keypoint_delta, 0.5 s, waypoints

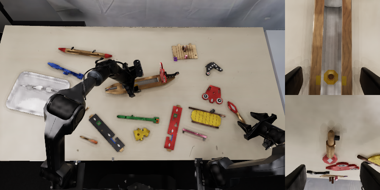R 478 887 212, -38 70 60, -83 2 -55, 68. L -11 897 386, 49 87 9, 23 -3 -97, 69. Camera 933, 2 94 34, 100 -2 0

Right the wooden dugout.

R500500500503500503496500498 L510508503502499496503497506
